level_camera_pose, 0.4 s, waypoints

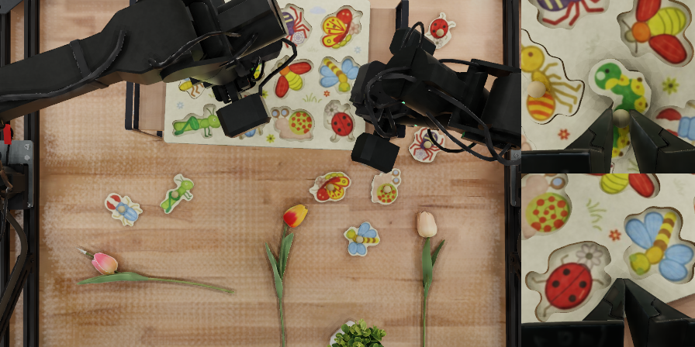R 133 706 117, -52 83 19, 34 -1 94, 0. L -42 692 157, 23 97 9, 37 0 -93, 11. Camera 871, -1 100 1, 100 1 0
R533677279448583519534499594000 L489673289523597509537500407011

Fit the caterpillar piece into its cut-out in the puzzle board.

R533677279449584519534499594000 L490674289523597509538500407000
